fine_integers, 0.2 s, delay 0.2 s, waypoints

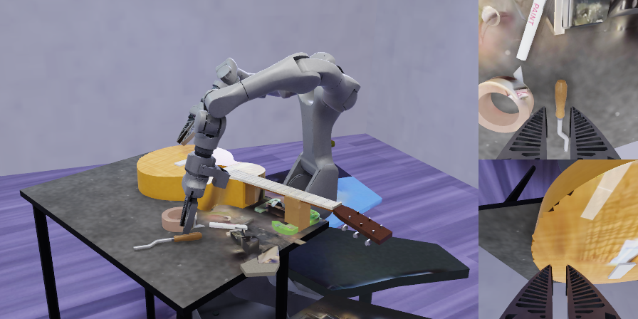R 481 -249 133, 68 20 -71, -28 96 0, 25. L 617 340 50, 26 -3 -96, 9 100 -1, 44. Camera 942 1755 796, -31 -89 -34, -94 33 0
48073,-24856,13262,-3364,23358,1361,2530,61748,33996,5032,1219,28731,-270,4363

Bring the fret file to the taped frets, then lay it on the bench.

47758,-24945,15469,-3351,23336,1395,4539,61103,34298,7497,1356,28754,-236,4744
